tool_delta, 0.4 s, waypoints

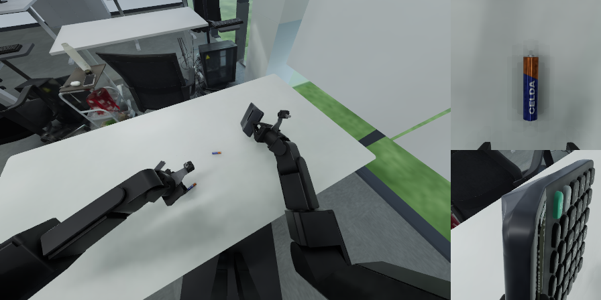R 118 409 362, -48 20 86, 77 56 30, 15. L -171 489 115, 19 97 17, 65 1 -76, 38. Base. Camera 545, -1 87 50, 100 1 0

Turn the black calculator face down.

R488504494511494555485 L500500500500500500499 B500500500
